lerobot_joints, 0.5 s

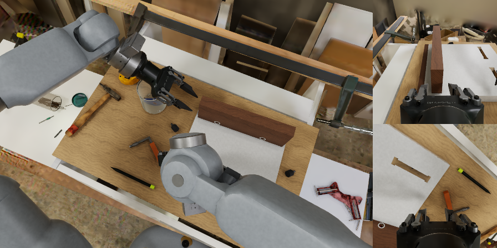R joints -102 -78 106 107 15 32 -52, 330 130 467, 25 30 -92, -58 81 10, 39. L joints 98 42 -50 -88 -93 1 67, 481 145 477, 6 -81 -58, -100 -8 1, 43. Camera 167 18 1161, 34 15 -93, 42 -91 0
{"right_j1.pos": -102.4, "right_j2.pos": -78.2, "right_j3.pos": 106.4, "right_j4.pos": 107.4, "right_j5.pos": 14.8, "right_j6.pos": 32.2, "right_j7.pos": -52.4, "right_grip.pos": 39, "left_j1.pos": 97.7, "left_j2.pos": 42.0, "left_j3.pos": -49.7, "left_j4.pos": -88.3, "left_j5.pos": -93.2, "left_j6.pos": 0.9, "left_j7.pos": 67.3, "left_grip.pos": 43}

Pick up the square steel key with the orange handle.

{"right_j1.pos": -106.4, "right_j2.pos": -79.3, "right_j3.pos": 110.8, "right_j4.pos": 110.5, "right_j5.pos": 5.5, "right_j6.pos": 34.3, "right_j7.pos": -51.3, "right_grip.pos": 38, "left_j1.pos": 97.7, "left_j2.pos": 42.0, "left_j3.pos": -49.7, "left_j4.pos": -88.3, "left_j5.pos": -93.2, "left_j6.pos": 0.9, "left_j7.pos": 67.3, "left_grip.pos": 44}
